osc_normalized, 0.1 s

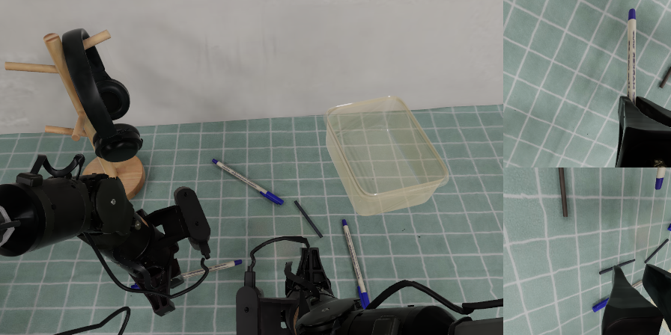R 224 -11 84, 47 5 -88, 88 -2 47, 24. L 263 165 82, 5 -21 -98, -93 -36 3, 8. Camera 35 38 641, 60 2 -80, -1 -100 -4

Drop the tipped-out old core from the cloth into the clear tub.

[-0.025, 0.051, -0.033, -0.004, 0.104, -0.010, 0.52, 0.015, 0.063, -0.018, 0.026, -0.038, 0.103, 1.00]
